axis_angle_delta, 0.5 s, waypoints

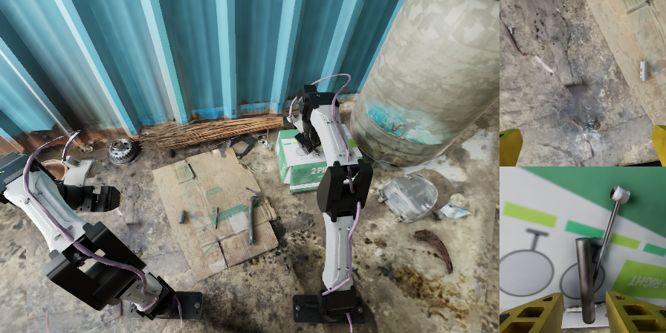R 478 -213 154, 18 -27 -95, 51 -80 32, 31. L 220 408 212, 37 -16 -91, 0 -98 17, 94. Camera -92 15 855, 57 -1 -82, 2 -100 3

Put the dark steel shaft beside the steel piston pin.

right position: 0.4 0.1 -0.7; rotation: 0.85 -0.11 0.51 1.3; gripper: 3.1
left position: 0.0 0.0 0.0; rotation: -0.89 0.21 -0.40 0.1; gripper: 9.4
